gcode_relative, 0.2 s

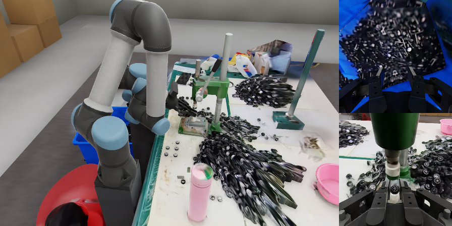R 271 98 96, 86 12 -50, 14 -99 0, 15. L -140 512 -266, 0 1 -100, 95 -31 0, 43. Camera 284 -805 751, -11 80 -59, 99 14 0

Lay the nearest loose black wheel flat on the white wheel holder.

T1 G91 G1 X-0.4 Y0.1 Z-1.1 A0.0 B0.0 C0.0 S0.2
T2 G91 G1 X0.0 Y0.0 Z0.0 A0.0 B0.0 C0.0 S42.8
